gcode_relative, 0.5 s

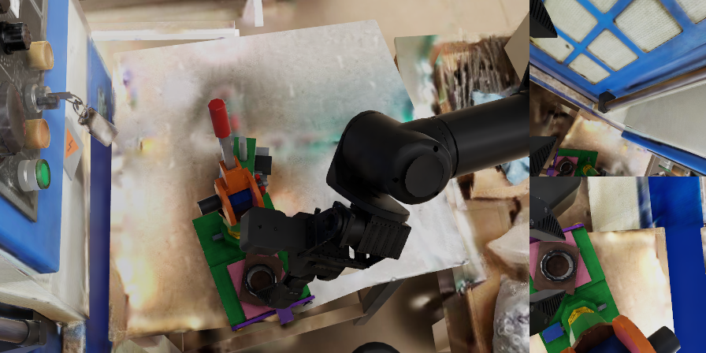R 324 -124 97, 29 32 -90, 69 -72 -3, 60. L 265 234 528, 54 -9 -84, -16 -99 0, 108. Camera 169 35 1039, 26 -26 -93, -71 -71 0

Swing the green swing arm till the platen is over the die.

T1 G91 G1 X24.7 Y-57.7 Z17.1 A4.9 B-1.6 C7.2 S60.1
T2 G91 G1 X0.0 Y0.0 Z0.0 A0.0 B0.0 C0.0 S107.8
